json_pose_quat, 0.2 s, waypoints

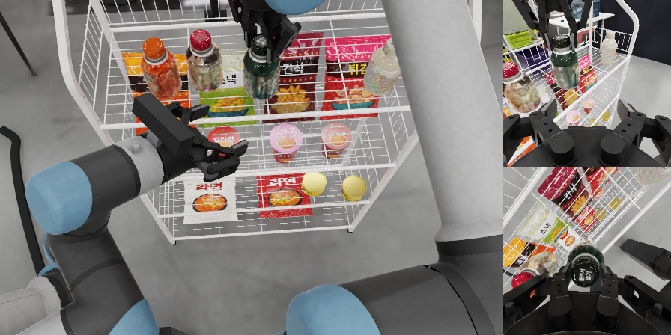R 464 -49 695, -1 0 -100, -74 -67 1, 39. L 331 22 658, 57 -67 -47, -76 -65 0, 85. Camera -13 -1 1238, 42 -3 -91, -7 -100 0
{"right": {"position": [0.464, -0.049, 0.695], "rotation": [0.003, 0.914, -0.405, -0.002], "gripper": 0.039}, "left": {"position": [0.331, 0.022, 0.658], "rotation": [0.214, 0.779, -0.361, 0.466], "gripper": 0.085}}

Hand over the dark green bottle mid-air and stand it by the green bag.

{"right": {"position": [0.428, -0.046, 0.699], "rotation": [0.001, 0.914, -0.405, 0.001], "gripper": 0.000}, "left": {"position": [0.330, 0.021, 0.658], "rotation": [0.217, 0.779, -0.361, 0.464]}}
